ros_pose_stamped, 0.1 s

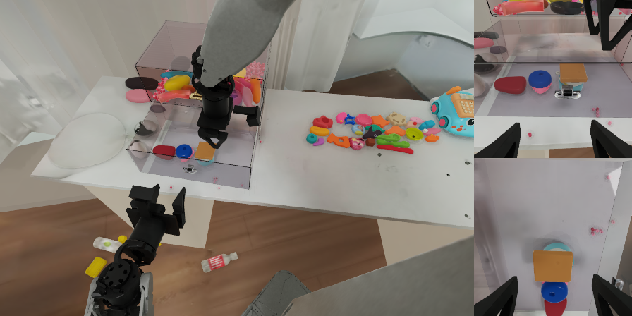R 507 -238 122, 3 2 -100, -59 81 0, 66. L 473 -56 102, 57 -79 -25, -81 -58 0, 61. Base. Head -45 55. Camera 186 4 597, 41 -39 -82, -70 -71 0
right_pose: {position: {x: 0.5073, y: -0.2377, z: 0.1224}, orientation: {x: -0.310, y: 0.950, z: 0.004, w: 0.014}}
right_gripper: {position: 0.0656}
left_pose: {position: {x: 0.4734, y: -0.0558, z: 0.1020}, orientation: {x: 0.704, y: -0.359, z: 0.545, w: 0.281}}
left_gripper: {position: 0.0614}
base: {forward: 0.0000, left: 0.0000, turn_left: 0.000}
head: {pan: -0.783, tilt: 0.963}

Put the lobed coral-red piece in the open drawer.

right_pose: {position: {x: 0.4814, y: -0.2574, z: 0.1480}, orientation: {x: -0.292, y: 0.956, z: 0.004, w: 0.017}}
right_gripper: {position: 0.0738}
left_pose: {position: {x: 0.4734, y: -0.0558, z: 0.1020}, orientation: {x: 0.704, y: -0.360, z: 0.544, w: 0.281}}
left_gripper: {position: 0.0627}
head: {pan: -0.781, tilt: 0.963}
